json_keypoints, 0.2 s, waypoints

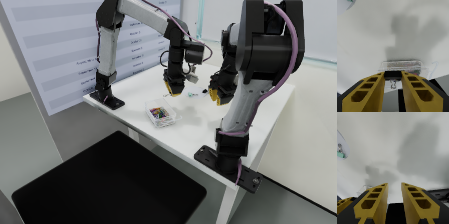R 178 -166 103, 4 19 -98, -39 -90 -19, 24. L 136 13 92, -2 5 -100, -47 -88 -3, 28. Camera -410 -424 471, 63 53 -56, 65 -76 0
{"right": {"points": [173.5, -189.5, 221.0, 186.8, -146.5, 107.6, 169.5, -186.2, 99.1]}, "left": {"points": [138.5, 6.8, 211.4, 124.5, -8.1, 90.8, 146.6, 33.9, 92.4]}}

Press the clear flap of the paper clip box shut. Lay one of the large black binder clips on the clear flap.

{"right": {"points": [173.3, -192.8, 222.9, 190.3, -151.2, 109.6, 173.1, -190.3, 101.0]}, "left": {"points": [114.9, 9.1, 218.6, 105.5, -8.8, 98.5, 123.0, 29.9, 98.9]}}
